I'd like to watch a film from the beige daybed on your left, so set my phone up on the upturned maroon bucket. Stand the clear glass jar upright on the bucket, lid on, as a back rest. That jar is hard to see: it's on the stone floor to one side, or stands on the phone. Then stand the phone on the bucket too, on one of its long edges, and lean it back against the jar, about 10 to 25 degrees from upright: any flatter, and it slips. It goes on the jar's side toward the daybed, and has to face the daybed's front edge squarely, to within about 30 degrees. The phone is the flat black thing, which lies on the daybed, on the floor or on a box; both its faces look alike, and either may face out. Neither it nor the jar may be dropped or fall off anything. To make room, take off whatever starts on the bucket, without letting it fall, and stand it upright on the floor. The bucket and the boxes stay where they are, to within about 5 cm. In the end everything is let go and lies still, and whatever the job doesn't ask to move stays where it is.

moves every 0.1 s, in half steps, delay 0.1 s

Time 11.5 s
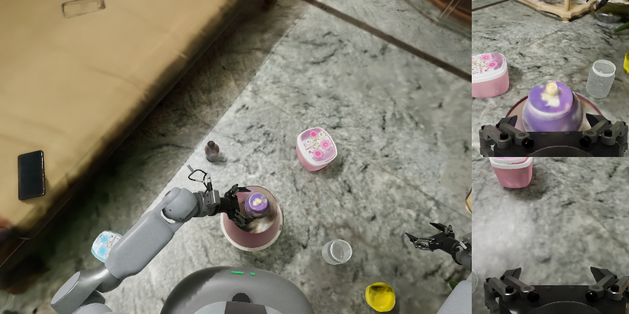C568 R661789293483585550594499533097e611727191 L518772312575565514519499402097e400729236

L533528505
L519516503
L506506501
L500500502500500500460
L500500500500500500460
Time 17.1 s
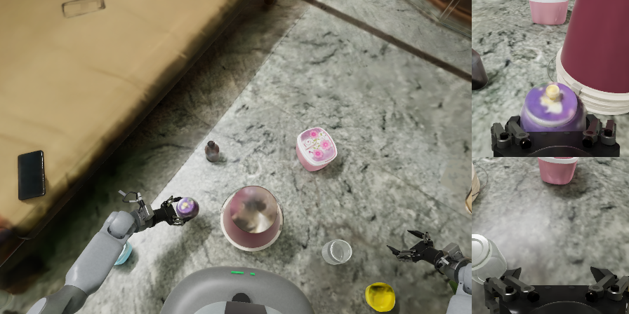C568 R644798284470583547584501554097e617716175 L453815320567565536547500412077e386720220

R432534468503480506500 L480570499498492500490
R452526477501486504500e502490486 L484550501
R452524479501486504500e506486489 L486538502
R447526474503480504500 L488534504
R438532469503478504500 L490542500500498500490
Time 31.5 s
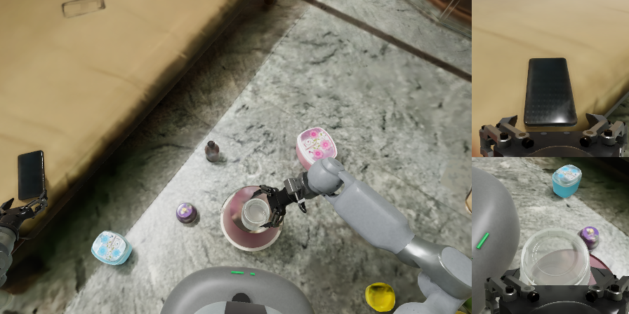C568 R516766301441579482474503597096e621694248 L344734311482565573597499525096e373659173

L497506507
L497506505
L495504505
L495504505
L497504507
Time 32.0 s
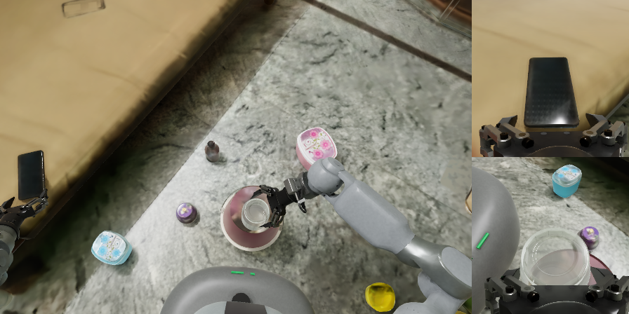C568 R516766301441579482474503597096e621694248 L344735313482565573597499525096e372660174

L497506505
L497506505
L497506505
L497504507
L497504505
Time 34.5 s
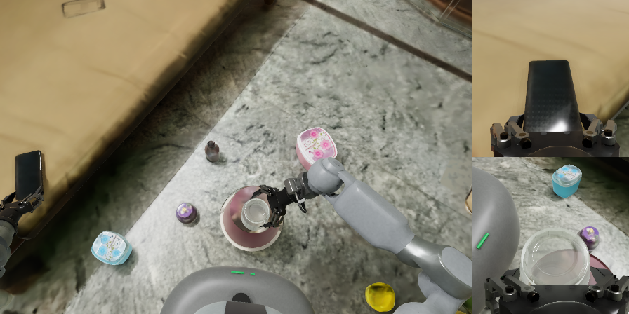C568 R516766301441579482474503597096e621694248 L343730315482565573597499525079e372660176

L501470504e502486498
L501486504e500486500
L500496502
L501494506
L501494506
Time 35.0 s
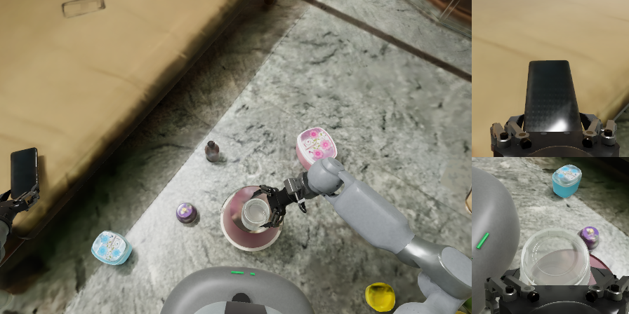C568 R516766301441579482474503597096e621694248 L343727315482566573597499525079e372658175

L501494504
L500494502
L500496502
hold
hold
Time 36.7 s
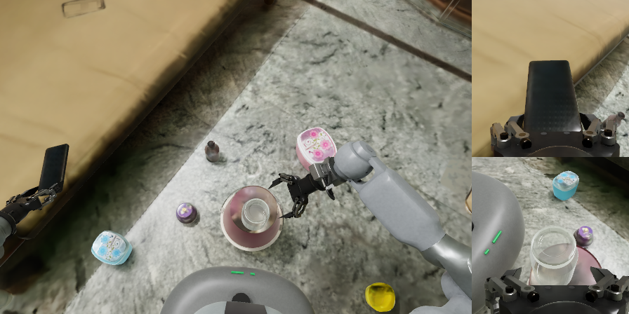C568 R531747305441579482474503597096e628680246 L370716313513569571595472510079e374652173

R526458508 L564518494498508486490
R531448515e514456496 L578522492495510483490
R522464511e512456498 L556516495496508488490
R519482507 L554516495498508488490
R514488502 L564520494497510484490
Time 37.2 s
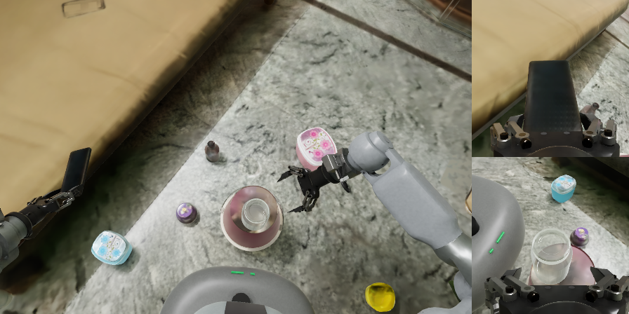C568 R537738307441579482474503597096e630673245 L383720312525568569592462505079e373651174

R515480504 L576524494497512480490
R511484504e506472497 L552516496498506486490
R505492503e504470499 L552516494498506488490
R504502501 L564520494498508486490
R502506498 L578524494497512482490
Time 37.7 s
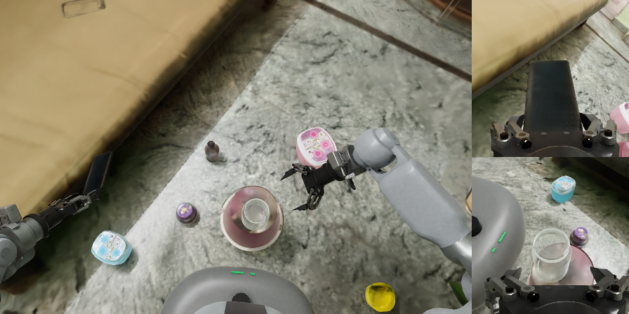C568 R538735307441579482474503597096e630669245 L396724311537566565587451500079e372652176

L556516495498508486490
Re502478500 L552516496496508486490
Re502472502 L562518494497508484490
R504502499 L574522494497510482490
L554516493498508488490
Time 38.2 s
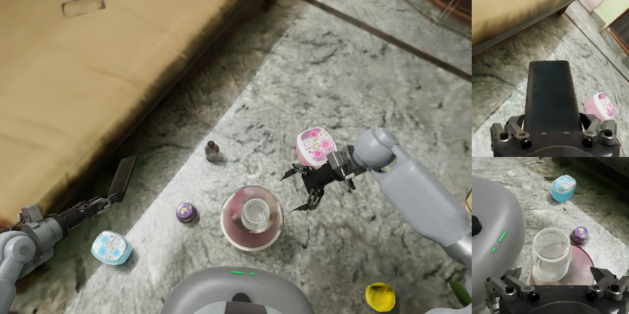C568 R538735308441579482474503597096e631666245 L411729310551561560580440495079e369653181

L556516493498508488490
L564520494497508484490
Re500472502 L578522492495510481490e487522532
Re500470502 L554514493498508488490e491520520
R504504499 L554514493498508488490
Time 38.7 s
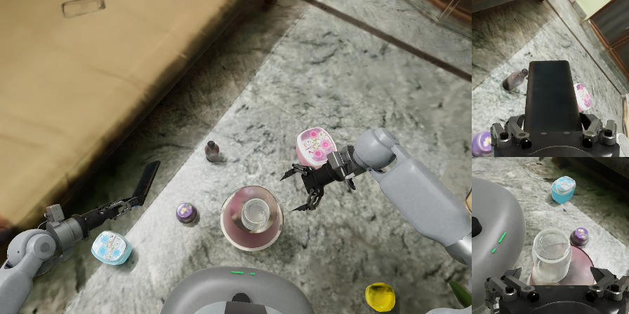C568 R539735308441579482474503597096e631664245 L427734309563555555570430490079e366656189

L564520494497510484490
L575522490495512481490
L550516494496506488490
Re498474502 L550516494498506488490
Re498472502 L562518494497508484490
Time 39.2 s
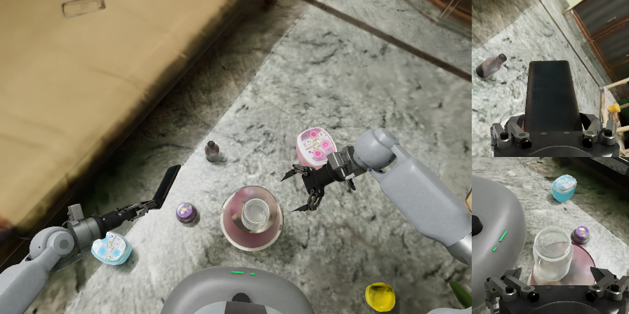C568 R538735307440578482474503597096e631663246 L441738308572548550561422487079e364658198

L573524488495512483490e489518560
L550518494496508488490e494518541
L550516494498506488490
L562518494497508484490
Re498478502 L573524488495512483490
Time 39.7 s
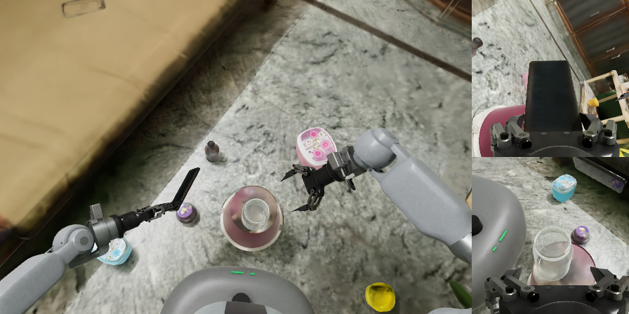C568 R539735307441579482474503597096e630660246 L456743306582538543548414485079e362660213

Re498476502 L547518492496508488490
L547520490496508488490
L559522490496508486490
L573528486495512485490
L549522488496508488490
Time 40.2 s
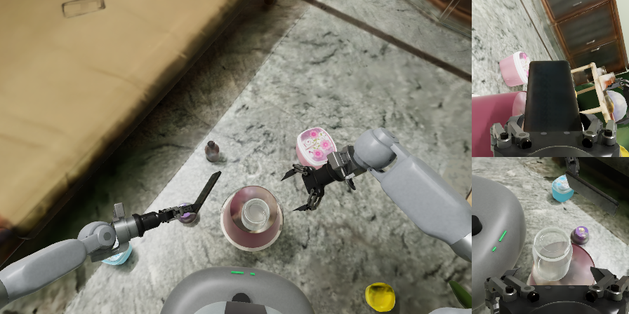C568 R539735307441579482474503597096e630657246 L471747306589528536535408484079e364661236

L547526488496508490490
Re498480502 L555526491496508486490
Re498478502 L568530485495512485490e556518625
L545526491498508490490e547510594
L532534487499506496490
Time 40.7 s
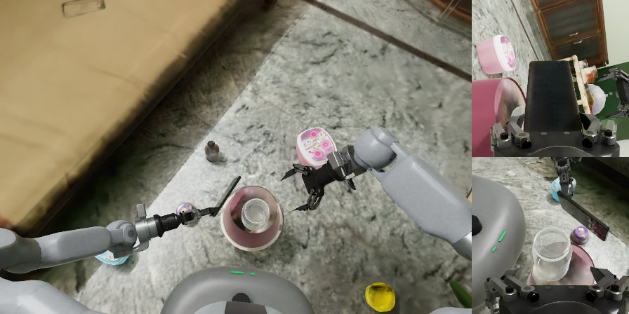C568 R539735308441579482474503597096e630655247 L484753304594519530524404484079e372664258

L526538488
L528540483497504496490
L523530490e543516556
L517526493e545508556
Re496482503 L511516490
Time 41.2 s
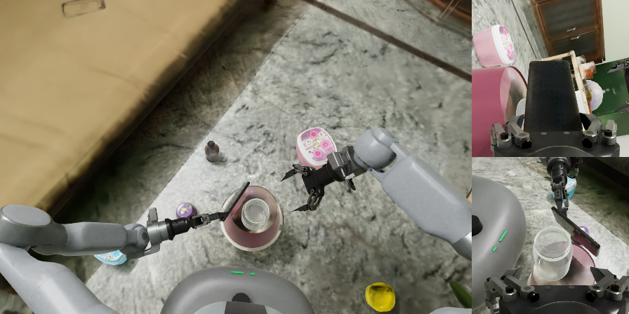C568 R539735307441579482474503597096e630654247 L491761302595516528521404484079e382670272

Re496480503 L507514493
L505512495
L507514493e529504532
L507512495e534502535
L507512493
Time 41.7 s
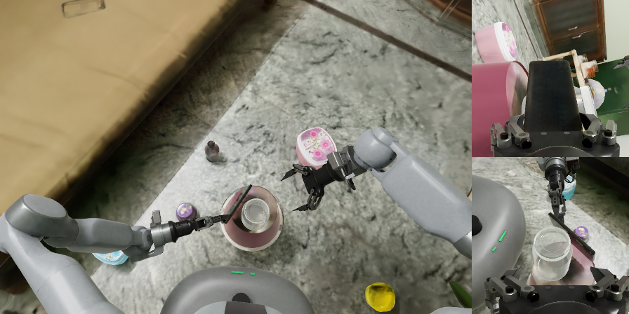C568 R539735307441579482474503597096e629653247 L492765301595516528521404484079e387671277

L503512493
L503510495
Re498486500 L504504497e517502516
Re498486500 Le514498514
hold
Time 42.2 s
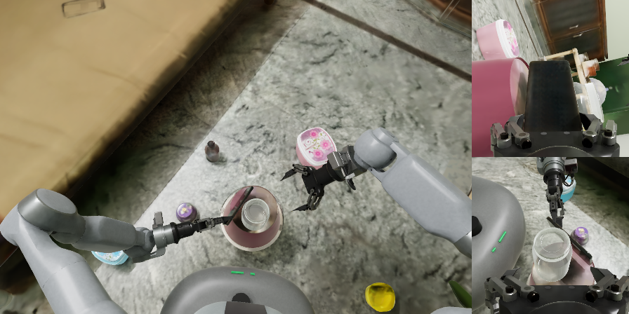C568 R539735307441579482474503597096e629651247 L493767300595516528521404484079e391672281

hold
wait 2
L500504498
L499512496
L499514494
L499512496
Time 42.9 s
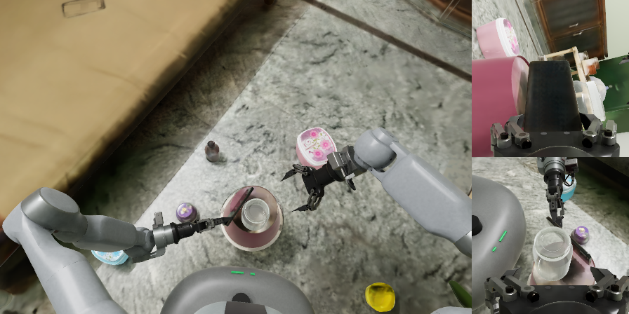C568 R539735307441579482474503597096e629651247 L493768299595517527521404484079e392673282

L500512498e516510512
L502514498e518508513
L501514496
L498512498
L498512498
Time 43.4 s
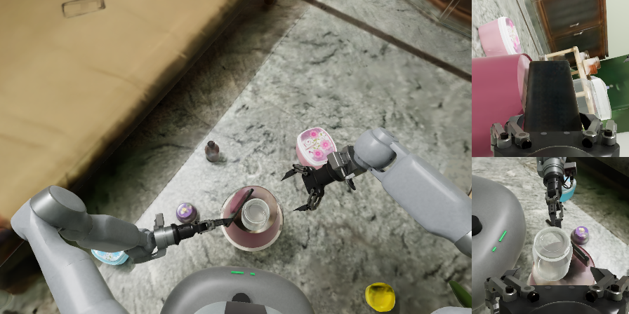C568 R539735307441579482474503597096e629651247 L493771299595516527521404484079e394675283

L500510500
L502510500
L500512500
L500514498
L500500500500500500490
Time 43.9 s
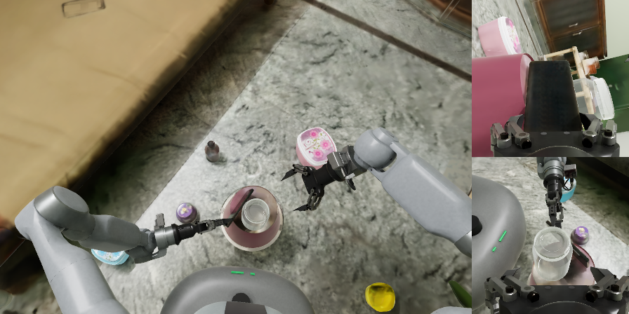C568 R539735307441579482474503597096e629651247 L493771300595515527520404483079e395676283

L500500500
hold
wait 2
L500502498500500500519
L500502498500500500519
L500502498500500500517
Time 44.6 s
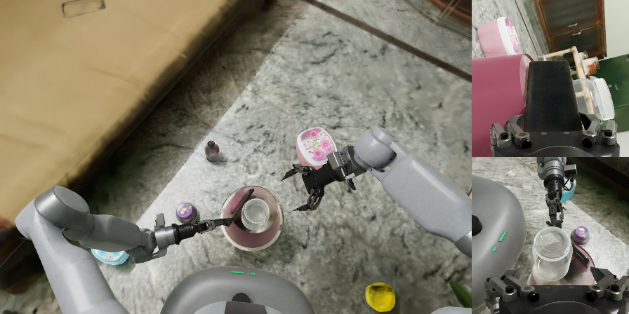C568 R539735307441579482474503597096e629651247 L493771300595515527520404483085e395676283

L500502500500500500506
hold
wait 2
L474496492
L449492484
L430486481
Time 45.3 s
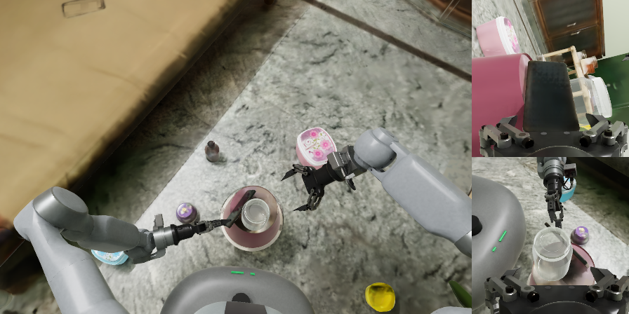C568 R539735307441579482474503597096e629651247 L490771298595515527520404483096e394675282

L432476481
L456482489
L449468486
L432446479
L431452485
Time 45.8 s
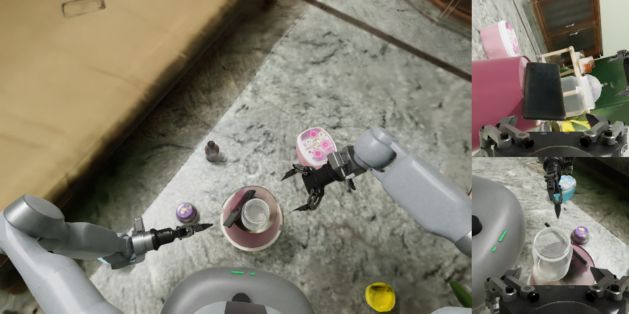C568 R539735307441579482474503597096e629651247 L475764294595515526520404482096e385668275

L453466487
L479482495
L494494499
hold
hold
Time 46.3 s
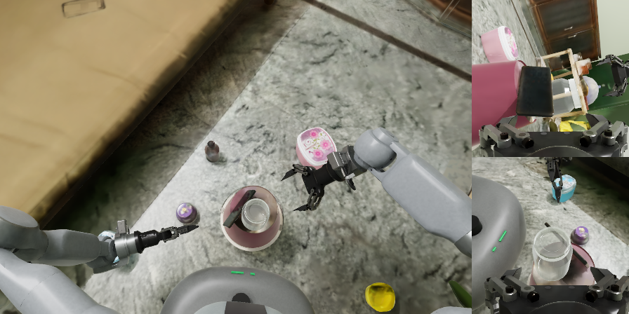C568 R539735307441579482474503597096e629651247 L467759292595515527520404483096e378661268

hold
hold
hold
hold
hold
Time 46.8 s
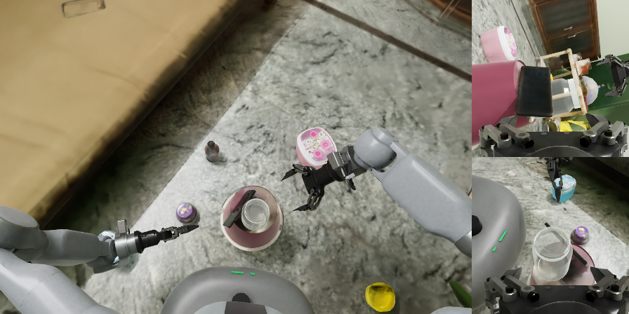C568 R539735307441579482474503597096e629651247 L467759292595515527520404483096e378661268

hold
hold
hold
hold
hold
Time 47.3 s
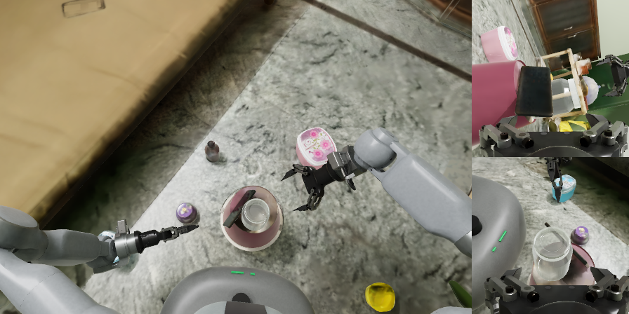C568 R539735307441579482474503597096e629651247 L467759292595515527520404483096e378661268

hold
hold
hold
hold
hold
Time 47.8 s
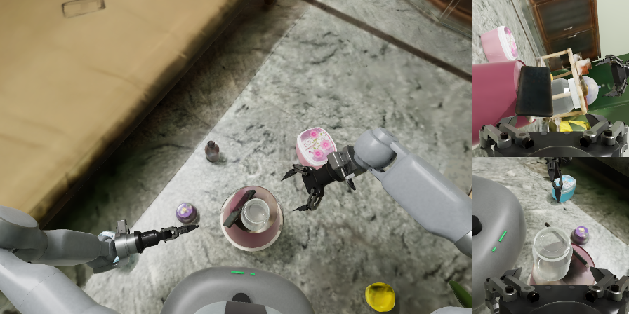C568 R539735307441579482474503597096e629651247 L467759292595515527520404483096e378661268

done
